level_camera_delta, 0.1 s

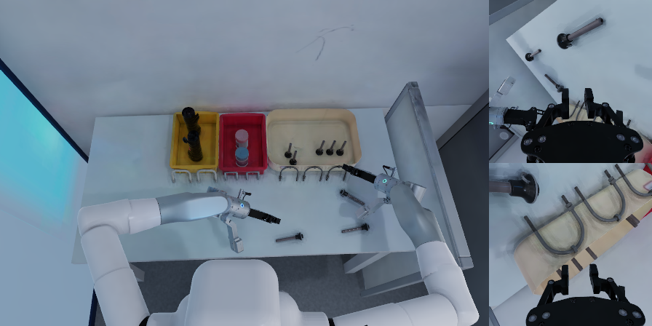R 371 1150 528, -49 61 63, -81 -58 -7, 26. L 98 1163 344, 74 67 -3, -58 67 47, 19. Camera 1262, 0 90 43, 100 0 0

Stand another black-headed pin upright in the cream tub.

R518506482498489487501 L499504487511513507501
